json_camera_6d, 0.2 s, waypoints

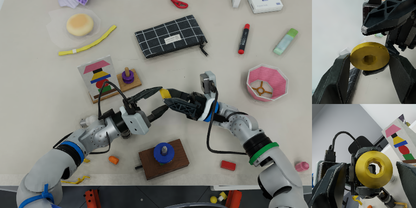R 25 -18 601, -94 -30 -17, -5 -36 93, 64. L 16 -16 604, 86 -51 11, 44 83 34, 44. Camera 671, 0 -44 -90
{"right": {"position": [0.025, -0.018, 0.601], "rotation": [0.338, -0.884, -0.324, -0.051, -0.361, 0.931], "gripper": 0.064}, "left": {"position": [0.016, -0.016, 0.604], "rotation": [0.267, 0.241, -0.933, 0.444, 0.829, 0.341], "gripper": 0.044}}

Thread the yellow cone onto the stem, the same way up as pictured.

{"right": {"position": [0.025, -0.018, 0.601], "rotation": [0.338, -0.884, -0.324, -0.050, -0.360, 0.931], "gripper": 0.062}, "left": {"position": [0.019, -0.017, 0.599], "rotation": [0.246, 0.247, -0.937, 0.446, 0.830, 0.335], "gripper": 0.038}}
